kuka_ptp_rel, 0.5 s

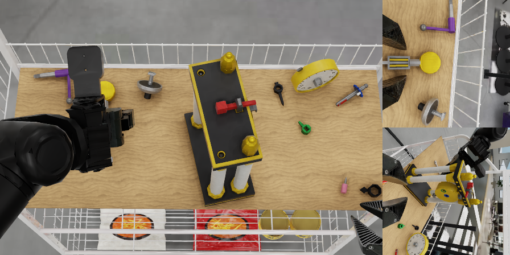R joints -16 -89 59 -118 -61 -17 10, 425 -210 186, 61 72 -35, 77 -64 1, 20. L joints -57 27 -67 -61 103 39 49, 636 186 27, 48 5 -87, 10 -100 -1, 42. Camera 238 30 1025, 35 0 -94, 1 -100 0

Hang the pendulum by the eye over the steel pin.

R: GRIP(20.1)
L: PTP_REL {A1 -0.11, A2 -0.24, A3 -0.11, A4 0.50, A5 -0.04, A6 0.06, A7 -0.40}
L: GRIP(0.0)
